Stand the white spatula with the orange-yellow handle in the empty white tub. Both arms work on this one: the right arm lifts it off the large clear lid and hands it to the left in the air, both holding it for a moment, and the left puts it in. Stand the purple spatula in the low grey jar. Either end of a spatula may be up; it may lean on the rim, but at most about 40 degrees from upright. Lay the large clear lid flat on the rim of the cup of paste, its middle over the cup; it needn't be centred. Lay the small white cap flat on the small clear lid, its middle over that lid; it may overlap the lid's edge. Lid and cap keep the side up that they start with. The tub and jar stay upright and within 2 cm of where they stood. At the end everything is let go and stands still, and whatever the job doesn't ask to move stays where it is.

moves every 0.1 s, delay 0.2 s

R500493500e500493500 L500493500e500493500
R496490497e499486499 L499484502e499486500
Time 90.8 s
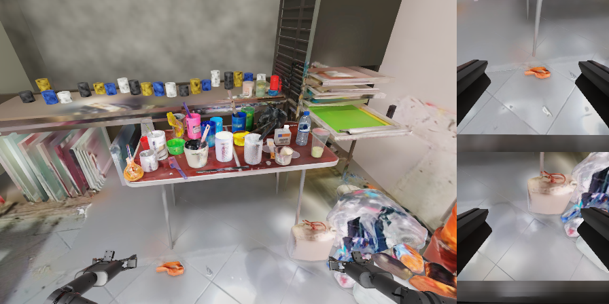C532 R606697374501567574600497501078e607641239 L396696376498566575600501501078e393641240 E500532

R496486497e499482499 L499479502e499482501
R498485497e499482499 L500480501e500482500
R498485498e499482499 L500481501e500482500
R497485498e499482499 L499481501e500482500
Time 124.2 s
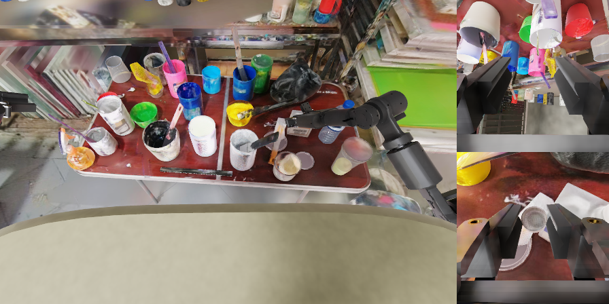C560 R560669383475578558591499541024e622618276 L357616359554567551427506568043e373587302 E500560

R522531445
R522528448
R517523460
R512518471
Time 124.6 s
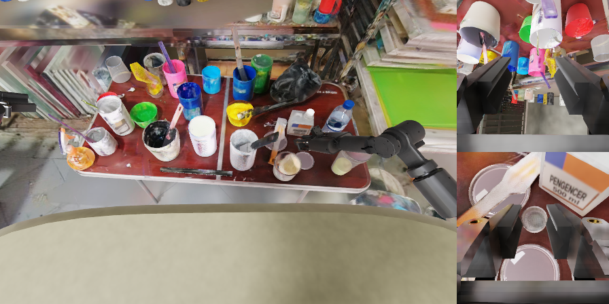C560 R568680367472578556589499546024e636619263 L357616359554567551427506568043e373587302 E500560

R507514485
R502512495
R500506499
hold
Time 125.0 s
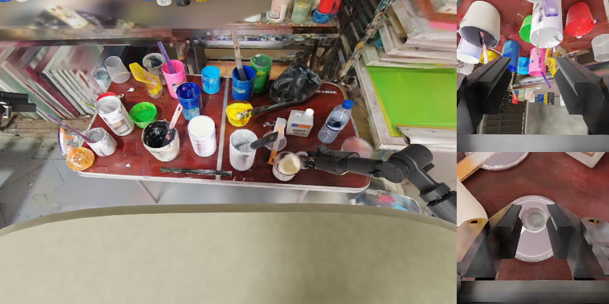C560 R574689354472579555589499546024e643618252 L357616359554567551427506568043e373587302 E500560

hold
hold
R500500500500500500516
R500500500500500500516
R500499500500500500515
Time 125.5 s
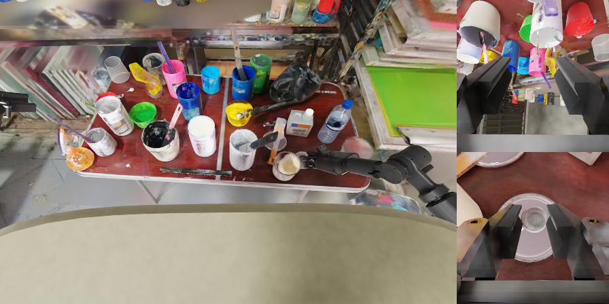C560 R574689354473578556589499546024e643618251 L357616359554567551427506568043e373587302 E500560

R500499500500500500505
hold
hold
hold
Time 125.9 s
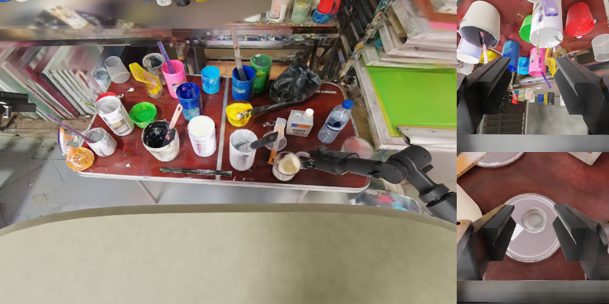C560 R574689354473578556589499546038e642618252 L357616359554567551427506568043e373587302 E500560

R495489511499502500500
R490478522497505500500
R484480524491513499500
R479487521487520499500
R476489520486521499500
R476490520486521499500
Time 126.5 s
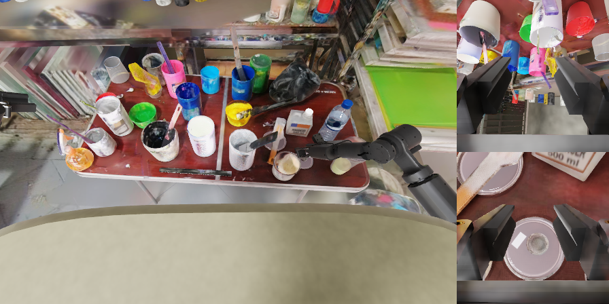C560 R571685360479583552593501536038e633621261 L357616359554567551427506568043e373587302 E500560

R475488520486522499500
R475489519485522499500
R474493518486521498500
R473497517486521498500
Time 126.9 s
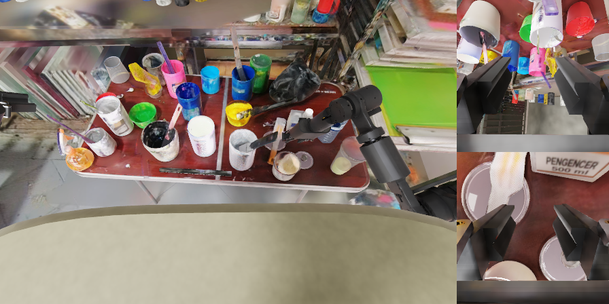C560 R562682368496593536600504501038e605620282 L357616359554567551427506568043e373587302 E500560

R476512505492511499500
R480525494
R490519493
R498504498
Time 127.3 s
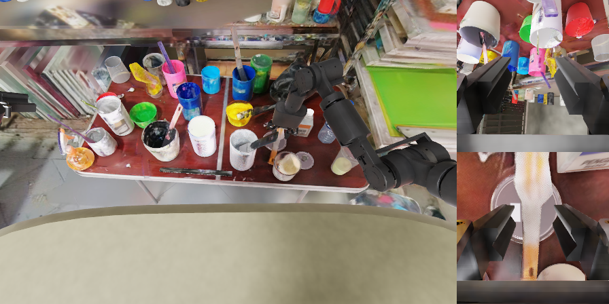C560 R550684374505598519596500474038e581604297 L357616359554567551427506568043e373587302 E500560

hold
hold
hold
hold
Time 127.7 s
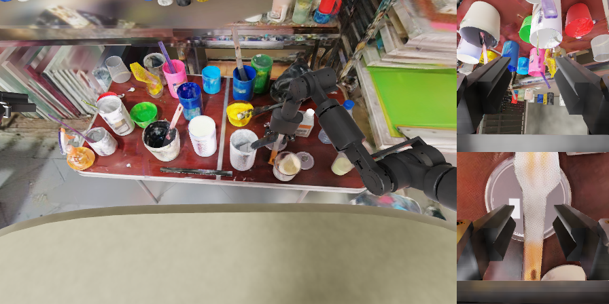C560 R549688372505598518597500474038e580606296 L357616359554567551427506568043e373587302 E500560

R500505499500501501500
R499511498
R499512498
R500511500
R501505500500501500462
R501500500500501500462
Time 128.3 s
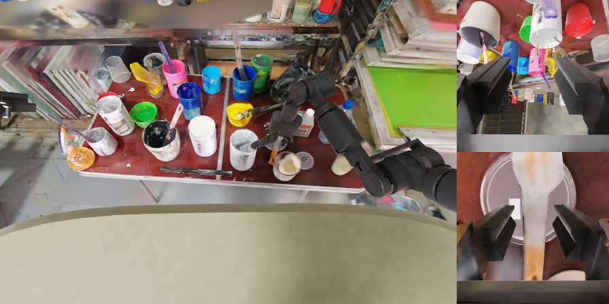C560 R549691372504598518596501473038e580606295 L357616359554567551427506568043e373587302 E500560

R500500500500500500475
R500500500500499500476
R500499500500499500476
hold
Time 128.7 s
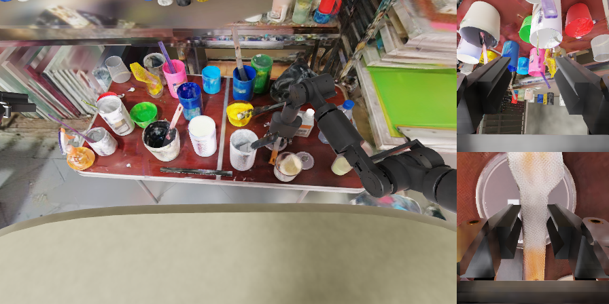C560 R549693372505598518596501472025e579606295 L357616359554567551427506568043e373587302 E500560

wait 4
R492491504 L510497502505503502507
R485483509 L519495505509507504507
R480473506 L531493507514511505506
R480467500499500500490 L539490509519513507500
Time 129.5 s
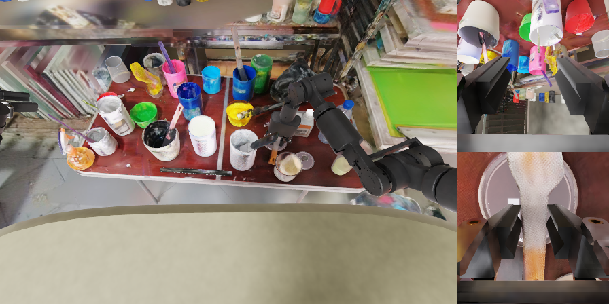C560 R548692372505598518596500473025e579606295 L359616359554566552428503570044e374588302 E500560

R487466481493499501490 L542491510520514507500
R494466466489498503490 L541491509521514507500e524519494
R501465462488491503490 L540490509521514507500e522519492
R507464461488484503490 L541491509520515508500
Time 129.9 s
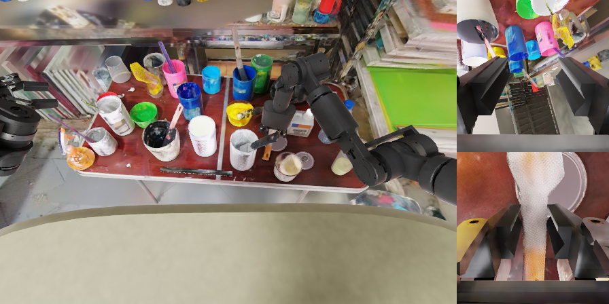C560 R540677368503599511597500474025e574599299 L376612364559556558446473580049e387594302 E500560

R510467478494478502490e521496508 L541491509520515508500
R510470495500474501490e522493510 L541490509520514507500
R506467503504473502490 L542490508520514507500
R501464505506474503490 L543491508521514508500
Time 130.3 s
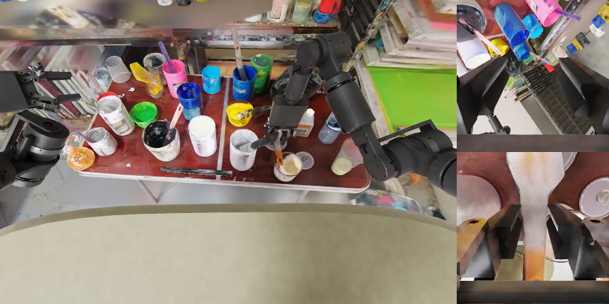C560 R542663355499600499600501502025e580599301 L394607368566545560470442576049e396601299 E500560

R489457513512477505490 L544492507521513508500
R478451521516479508490 L546492506520513508500
R473449523517480509490 L546492506520513509500
R472449523518481509490 L546492505521512509500
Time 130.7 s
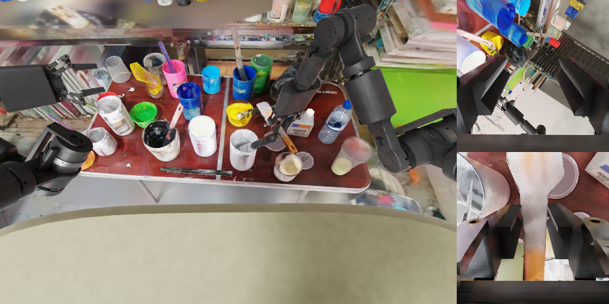C560 R540646359491599511591503540025e586596304 L413604371573534559493418556049e406605296 E500560

R463454518519485510490 L546493504521512509500
R454460512520489512490 L546494503520512509500
R447469504519493514490 L545494503520511509500e507512486
R443476499518497515490 L545494502521511510500e502514485
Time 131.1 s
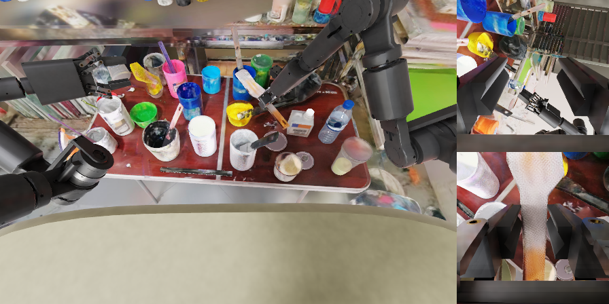C560 R525625369472590534578500563025e588595305 L433600374580527554515405526049e414609292 E500560

R450483496515499513490 L545495502521512510500
R459487496512500510490 L545494502521512509500
R478493498506500505490 L545494502521511509500e496507493
R495498499 L546494503520511509500e489508495
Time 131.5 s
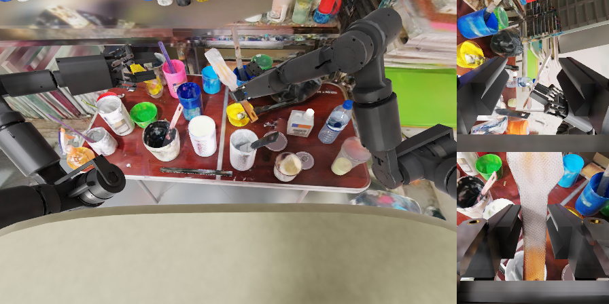C560 R505616368455573551575499567025e585604299 L450598375584524549530405494049e417612288 E500560

L536497502516509508500
L527497501512506506500
L515497501506503503500e491502500
L504499500e488503499
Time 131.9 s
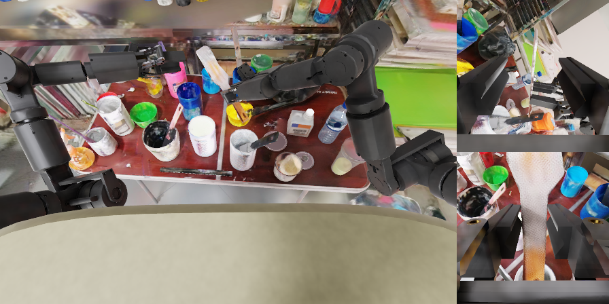C560 R499614367451568555574499567025e583606296 L468595376589522541539417461049e416614286 E500560

hold
hold
hold
hold
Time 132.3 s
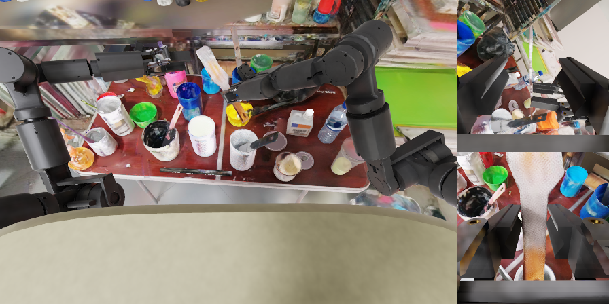C560 R499614367451568555574499567025e583606296 L472595376589522540540420456049e414615286 E500560

L509502505500500500480
L518504509500500500480
L522505510500500499486e492502500
L523506511e486503501
L521507510
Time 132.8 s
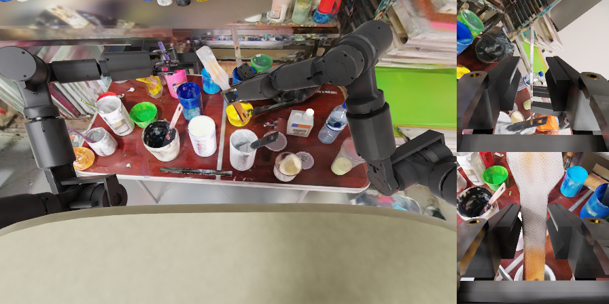C560 R499614367451568555574499567025e583606296 L477596379589522540540420456025e415615286 E500560

L521505510
L512502505500501500474e494498503
L503499501500501500474e489500502
L500499500500500500485
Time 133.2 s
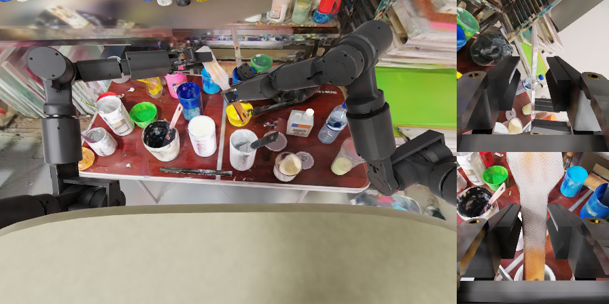C560 R499614367451568555574499567025e583606296 L486599383589521540539419456021e414615287 E500560

L500499500
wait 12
R500500500500500500520
R500500500500500500520
R500499500500500500518
